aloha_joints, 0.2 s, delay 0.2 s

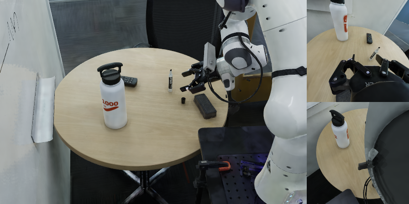R joints -61 39 -23 -126 108 114 13, 529 224 110, 23 83 -51, 97 -19 14, 80. Camera -588 398 1010, 74 -4 -67, -6 -100 -1
[-1.060, 0.676, -0.407, -2.201, 1.884, 1.995, 0.225, 0.91]

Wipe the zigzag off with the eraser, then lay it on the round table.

[-0.943, 0.643, -0.479, -2.160, 1.433, 2.003, 0.047, 0.92]
